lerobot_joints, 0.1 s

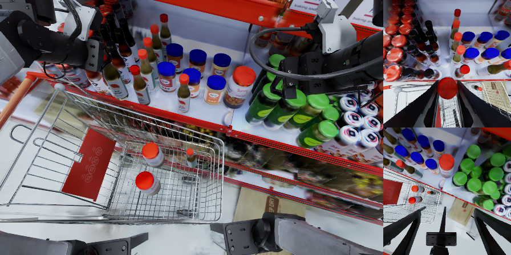R joints -12 78 97 -84 -7 -12, 277 -269 311, 45 2 -89, 2 -100 -1, 98. L joints -3 100 90 -38 13 14, 473 162 234, 64 -27 -72, -39 -92 0, 33. Camera 61 -9 583, 45 -11 -88, -12 -99 6
{"right_j1.pos": -11.7, "right_j2.pos": 77.6, "right_j3.pos": 97.2, "right_j4.pos": -83.8, "right_j5.pos": -6.5, "right_j6.pos": -11.6, "right_grip.pos": 100, "left_j1.pos": -3.5, "left_j2.pos": 100.0, "left_j3.pos": 90.5, "left_j4.pos": -38.3, "left_j5.pos": 13.3, "left_j6.pos": 14.0, "left_grip.pos": 33}

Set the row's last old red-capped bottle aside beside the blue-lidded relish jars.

{"right_j1.pos": -11.7, "right_j2.pos": 77.6, "right_j3.pos": 97.2, "right_j4.pos": -83.8, "right_j5.pos": -6.5, "right_j6.pos": -11.6, "right_grip.pos": 100, "left_j1.pos": -3.8, "left_j2.pos": 89.2, "left_j3.pos": 81.9, "left_j4.pos": -33.4, "left_j5.pos": 15.1, "left_j6.pos": 15.1, "left_grip.pos": 0}
